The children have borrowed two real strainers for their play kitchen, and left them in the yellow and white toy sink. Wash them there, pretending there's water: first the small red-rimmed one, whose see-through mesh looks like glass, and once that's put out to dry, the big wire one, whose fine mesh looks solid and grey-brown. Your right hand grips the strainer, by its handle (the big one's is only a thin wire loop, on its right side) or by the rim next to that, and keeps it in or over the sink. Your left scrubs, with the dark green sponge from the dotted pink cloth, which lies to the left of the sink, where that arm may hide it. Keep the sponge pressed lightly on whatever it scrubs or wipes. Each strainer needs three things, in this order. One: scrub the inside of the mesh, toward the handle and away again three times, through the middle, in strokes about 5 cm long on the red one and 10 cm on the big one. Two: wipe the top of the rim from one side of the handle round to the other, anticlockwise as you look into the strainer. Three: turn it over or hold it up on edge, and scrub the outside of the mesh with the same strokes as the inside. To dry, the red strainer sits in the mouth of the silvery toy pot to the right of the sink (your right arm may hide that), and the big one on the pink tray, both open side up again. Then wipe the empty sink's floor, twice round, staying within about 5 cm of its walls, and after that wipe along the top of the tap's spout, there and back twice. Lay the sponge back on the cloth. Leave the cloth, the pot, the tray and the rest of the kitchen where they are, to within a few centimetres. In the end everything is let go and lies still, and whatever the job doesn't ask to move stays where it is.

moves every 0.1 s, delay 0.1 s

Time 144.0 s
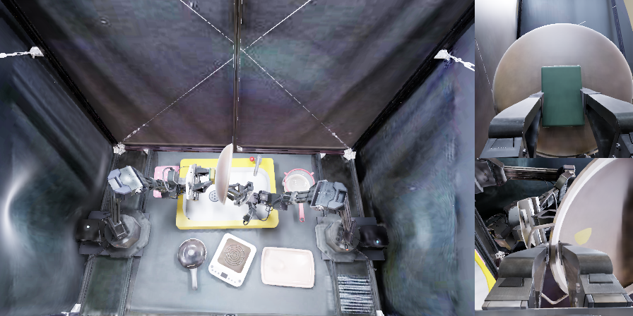C564 R490756338408461509460590483008 L485738344573431500497497400034

R499496500 L503438495503501521490
R498498500 L508435494504501520490
R498499499 L512436495505501519490
R498498500 L511453495505501513490
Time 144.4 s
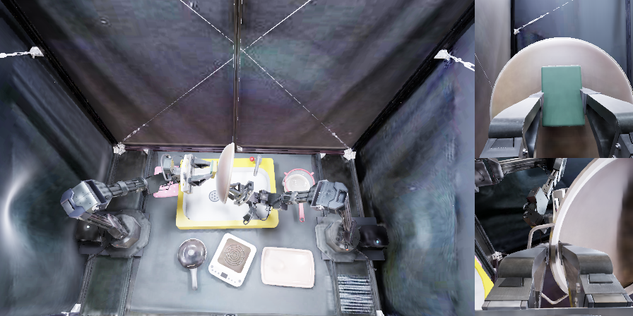C564 R491755339409460509459590484009 L486720344588453499497497400034

R498497499 L508470496504500507490
R499497499 L501503496501501497490
R499497499 L496527495499502490490
R499496500 L493545493499502483490
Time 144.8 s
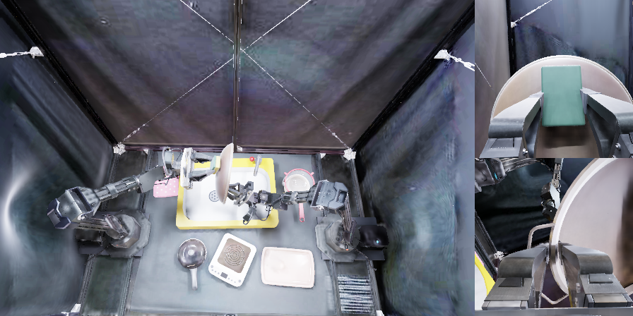C564 R490755338408461509460590484009 L488715344590457498498499400034

R499496500 L492556491499502480490
R500495500 L496554491499503479490
R500494500 L501551492499503480490
R500494500 L504534491500503486490
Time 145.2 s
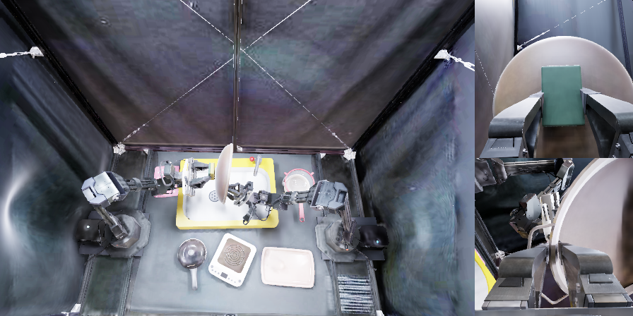C564 R490756339408462510461590483009 L484731345576435500498499400034

R500493500 L506518489500503491490
R500494500 L504492491501503502490
R499494500 L501473494501502512490
R499495500 L502454495502501519490
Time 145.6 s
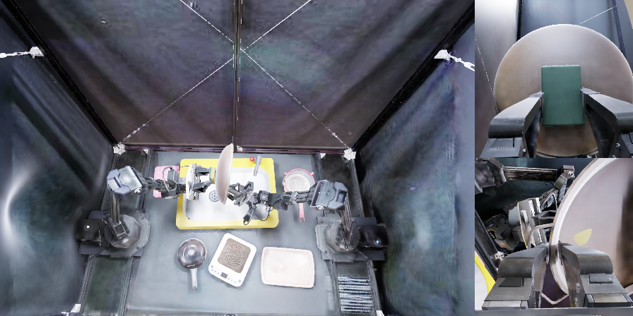C564 R490755338409460509459590484009 L485737345573431500497497400034

R498497500 L504440496503501521490
L509436494503501520490
R497502500 L513434494505501518490
R497502499 L512454495504501513490
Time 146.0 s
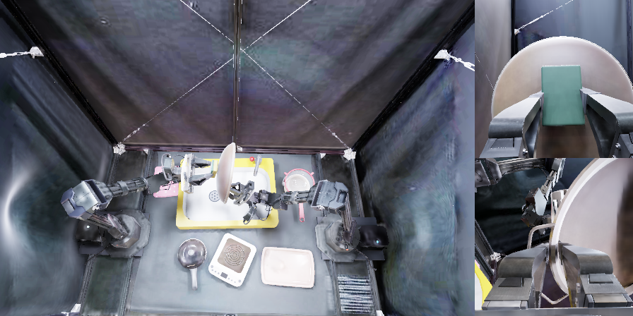C564 R491754339409459509458589484009 L487720345588452499497497400034

R498502500 L508471495504501508490
L501504495502501498490
L496526495500502490490
L492544493499502483490
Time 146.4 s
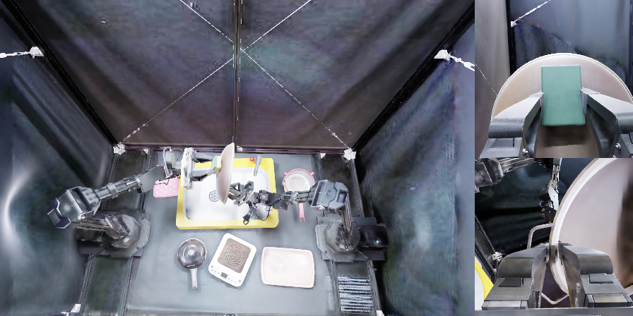C564 R490755338409460509459590484009 L488715344590457498498500400034

L492556492498502480490
R499498499 L496555491499503479490
R499496500 L500552490499504480490
R499496500 L503535490500503486490
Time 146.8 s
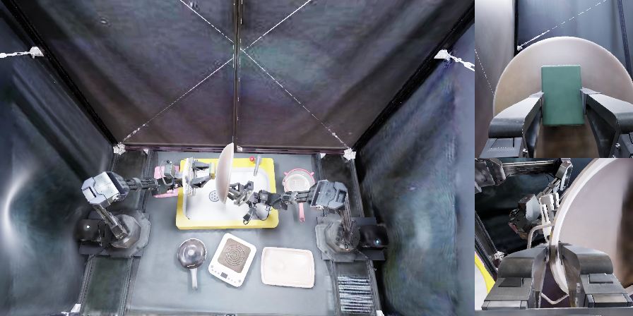C564 R490755339408461509460590483009 L484731346576435500498499400034

R499497499 L506519488500504492490
R500495499 L504491492501503503490
R499495500 L501472494501502511490
R499497500 L503453495502501518490
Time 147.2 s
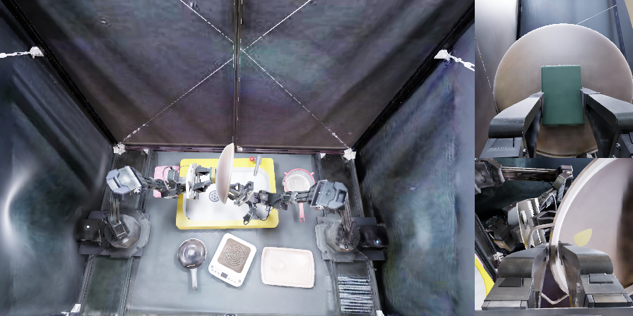C564 R491755338409460509459590483009 L485737345573432500497497400034

L505441494502501521490
R498503500 L510436493504501521490
R497508498 L514435493505501518490
R497507498 L511453494505501513490
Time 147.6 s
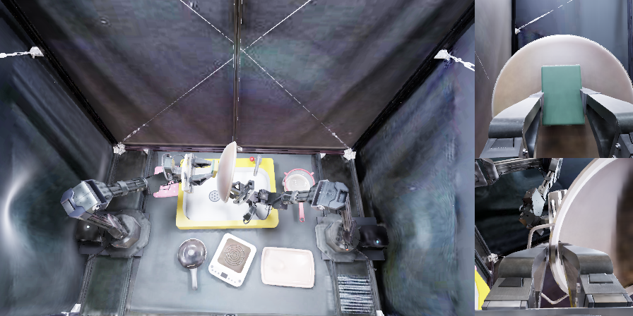C564 R491752339410458509457589484009 L487720345588453499498497400034

R498506499 L506468494504501508490
R499504499 L491491495502501501490
R499502499 L477505496501501495490
L462514496500501492490
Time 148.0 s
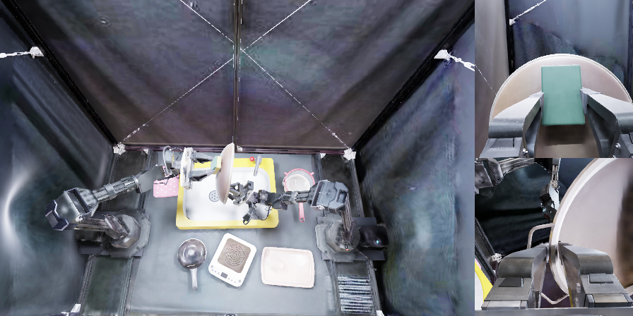C564 R490754338409460508459590484009 L487713343592461497497499400034

R501500503 L453517499500500490490
R502499504 L455523500500500489490
R502499504 L460529500500500489490
R502499503 L474524499500500492490
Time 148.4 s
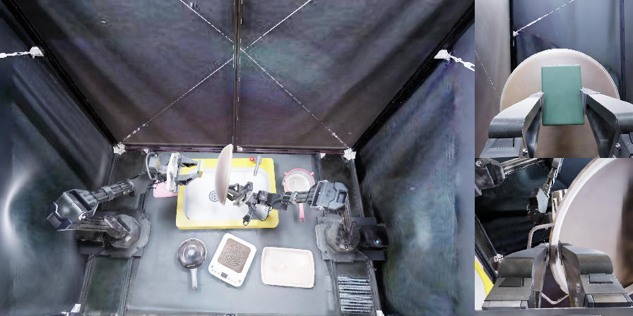C564 R490755337408460508460590483009 L473721344587450498496498400034

R502499504 L483516498500500495490
R502499504 L492506498
R502499504 L496500498
R502499504
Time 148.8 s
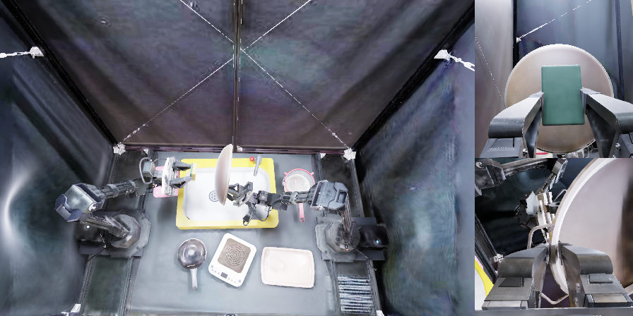C564 R490755337408460508460590483009 L467727344584445499497497400034

R502499505
R502499505
R502498505
R501499503
R502498504
R502498504
R501498503
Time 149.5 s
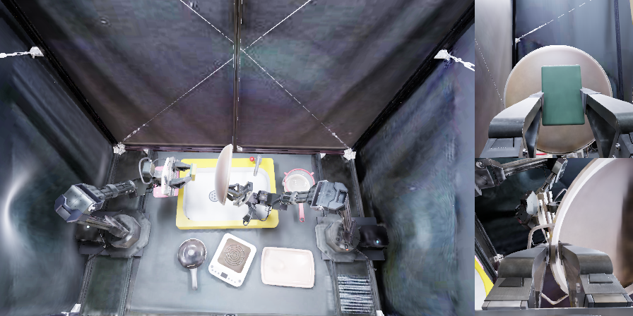C564 R490755337408460508460590483009 L467727343584445498496498400034

R502499504
R502499504
R502499503
R502499504
R502499504
R501499504
R501500504
R501500504
R501499503
R501499503
R501499504
R508497492496499495492
R515494481491496490492
R525490469484495484492
R532488460479494480492
R539494455475495477492
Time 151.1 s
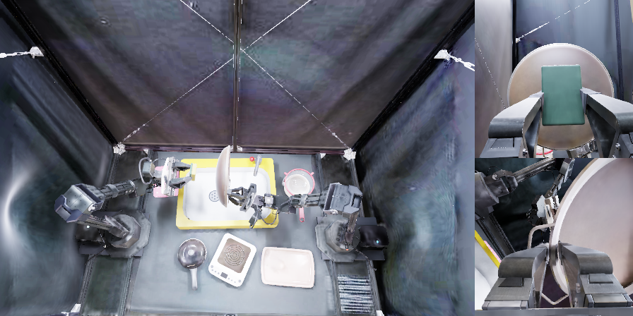C564 R495754330403476508474591468009 L467727343584445498496498400034

R543501455473497475492
R545508453472498474492
R546511452472499474492
R545514451474499474492
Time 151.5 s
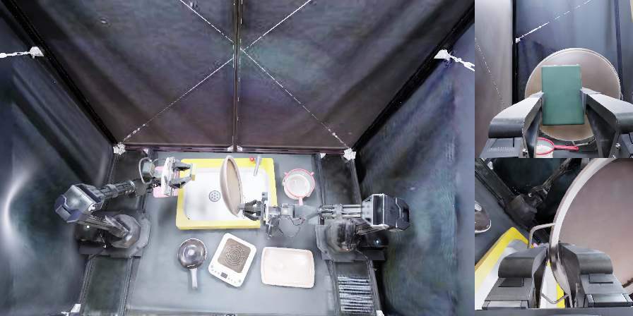C564 R509754313400507507502577437009 L467727343584445498496498400034

R546516451475500474492
R544515451477501475492
R543512451477501475492
R543514450480501473492
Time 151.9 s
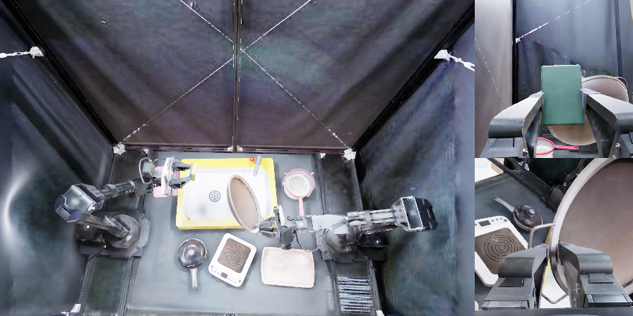C564 R525758295408538499521549415008 L467727343584445498496498400034

R543515451486501473492
R542517452493500471492 L503503501500503504490
R542520453496499469492 L506505501499506508490
R542520453501500468492 L511511502497508515490
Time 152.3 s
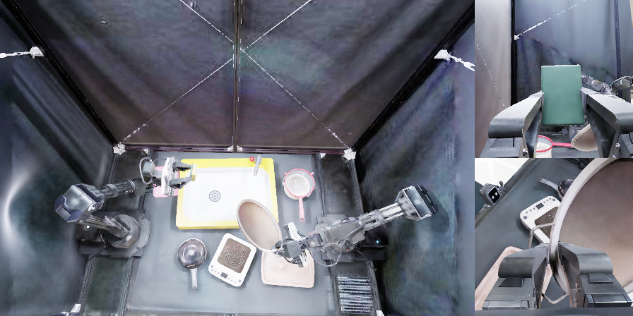C564 R541764277427567489532520407008 L468728343585448497494497400034

R543523453505501466492 L514517503496509520490
R543524454512501467492 L516522502496509523490
R543526456517502468492 L517524503496509524490
R541530458524503472492 L518524501498508525490
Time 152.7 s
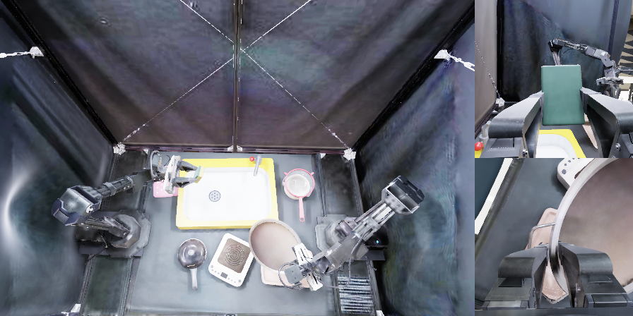C564 R558773260460592495535511407008 L472735344595470489485488402034

R540534461527503475492 L519524499499508525490
R531544474524502483492 L519523500501506525490
R523553488519501490492 L520524500502505525490
R510549498511501496492 L521527500504504526490
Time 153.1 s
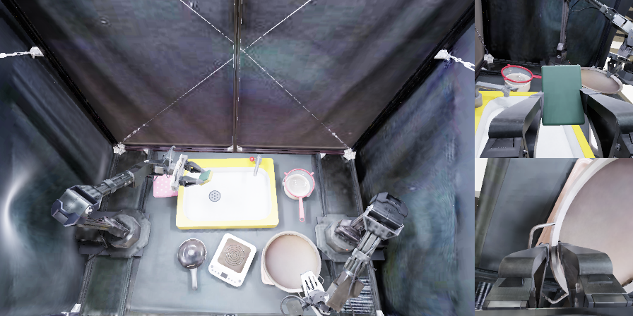C564 R571786247487597522537525410008 L478745345598501482483479404034

R503544504506500498492 L522529501504502526490
R500533506503499499492 L524531501506500526490
R499525506 L525530502508499525490
R499519507 L528533502511497524490
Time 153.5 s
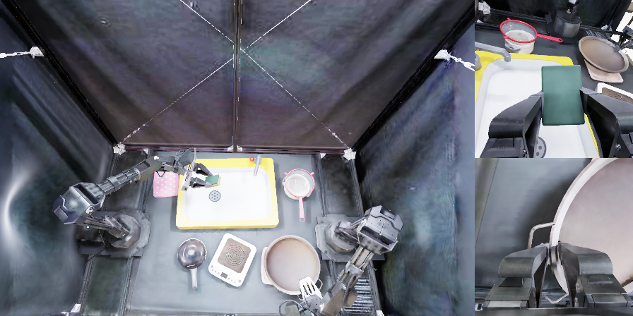C564 R573800246490596526537528411008 L485757345592534482489478403034

R499513506 L531535502512495522490
R499510506 L535537501513495518490
R500509507 L537537501514495515490
R501509507503500499492 L539536499512497510490
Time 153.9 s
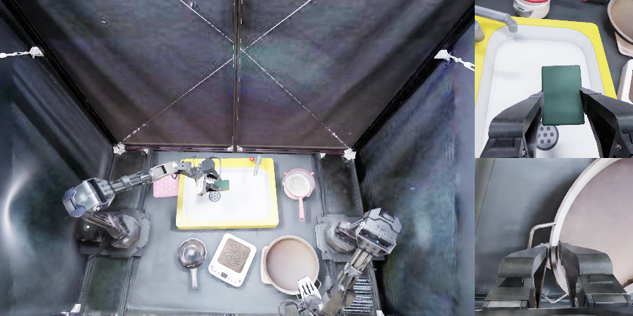C564 R573802246489596527537529412008 L494772346580560493501488401034

R501508507503500499492 L540534497510498505490
R500507507497501497515 L539529497507498501490
R499506508492501495515 L538525494504499499490
R498504508488502493511 L532518494
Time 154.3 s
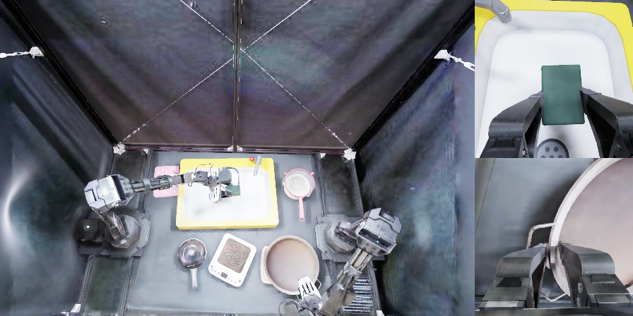C564 R573804246491597524537526411016 L506786345574567502505497400034

R499502506487501494500 L527512495
R500502505487501494500 L515506498501500499490
R500502506488501494500 L505502500501499500490
R498493503492501496500 L503496501
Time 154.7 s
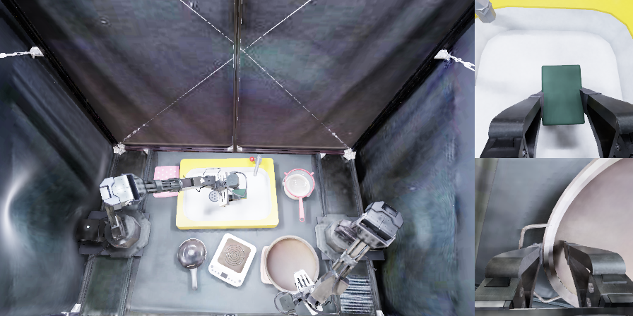C564 R572804247498600507537507407023 L512793344574567503506498400034

R495484500496500499500 L503495499
R498472497 L504494500
R500462494 L503494499
R501458493 L504494498
